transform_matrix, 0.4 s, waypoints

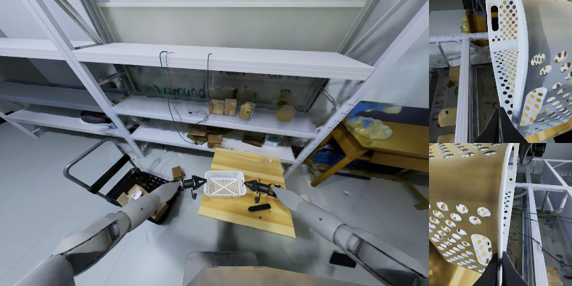R 531 -162 90, 34 93 -15, 1 16 99, 4. L 544 118 102, 27 -95 -15, 1 16 -99, 1. Base. Camera 157 60 891, 69 -1 -72, 0 -100 1
right matrix: -0.939 0.007 0.345 0.531 0.341 0.156 0.927 -0.162 -0.047 0.988 -0.149 0.090; gripper: 0.004
left matrix: -0.964 0.015 0.267 0.544 -0.261 0.156 -0.953 0.118 -0.056 -0.988 -0.147 0.102; gripper: 0.001
base: 0.000 0.000 0.000

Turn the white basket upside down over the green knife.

right matrix: -0.939 0.007 0.345 0.532 0.341 0.156 0.927 -0.161 -0.047 0.988 -0.149 0.092; gripper: 0.000
left matrix: -0.962 0.013 0.274 0.542 -0.269 0.166 -0.949 0.117 -0.058 -0.986 -0.156 0.100; gripper: 0.000
base: 0.000 0.000 -0.001
